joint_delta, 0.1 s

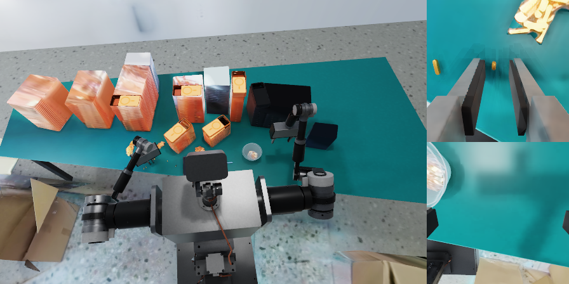R joints 128 -74 -83 -107 17 146 -2, 391 -411 205, -1 1 -100, 1 -100 -1, 82. L joints -96 -80 122 -112 -13 112 -63, 414 338 20, 1 0 -100, 45 -89 0, 15. Camera -191 -9 1401, 46 -3 -89, -9 -100 -2

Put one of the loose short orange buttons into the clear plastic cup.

R498498499497500501502500 L505491493501510501511499
